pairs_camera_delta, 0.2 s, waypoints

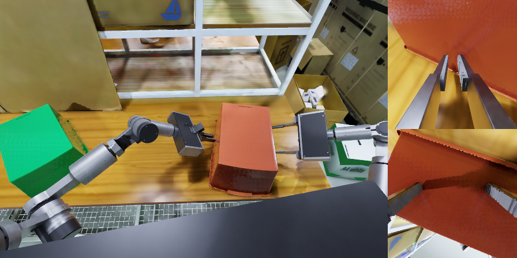R 301 42 706, -76 13 64, -10 95 -31, 92. L 70 37 726, 76 16 63, 32 75 -58, 13. Base. Head -10 52. Camera 655, 0 -61 -79

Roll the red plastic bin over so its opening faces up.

R: position x=-2 y=-1 z=-1 rotation rx=+0.0 ry=-0.1 rz=-0.4 | L: position x=+0 y=-1 z=+0 rotation rx=+0.3 ry=-0.2 rz=+0.2 grip=-1 | base forward=+0 left=+0 turn_left=+0.0 | head pan=+0.0 tilt=-0.1
